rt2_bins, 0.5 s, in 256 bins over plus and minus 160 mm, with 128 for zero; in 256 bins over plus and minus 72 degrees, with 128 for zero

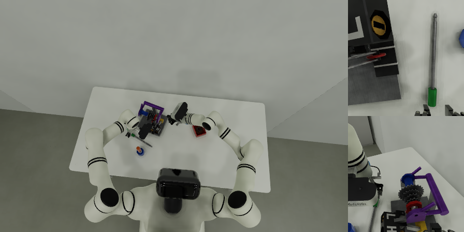R 458 37 203, 34 63 -70, 87 -49 0, 0. L 401 276 58, 11 19 -98, -87 49 0, 28. Camera 19 3 1282, 38 0 -92, 3 -100 1

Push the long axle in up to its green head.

0 128 128 128 128 128 128 255 129 131 101 127 128 129 133
